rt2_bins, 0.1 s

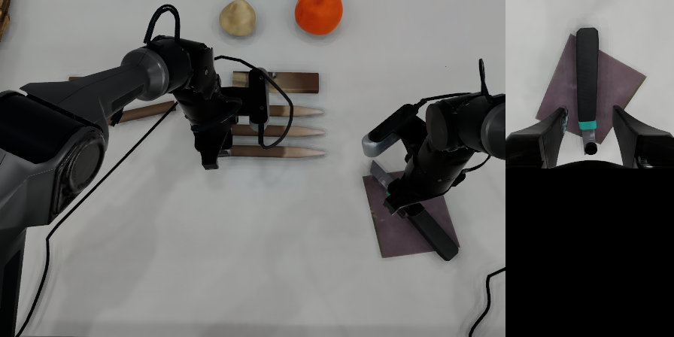R 297 -201 53, -5 1 -100, -61 79 4, 52. L 387 85 40, 1 -17 -99, 100 3 1, 28. Camera -12 14 861, 40 3 -92, 3 -100 -1

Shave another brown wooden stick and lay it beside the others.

0 128 128 128 128 128 128 119 129 130 130 128 131 142 141
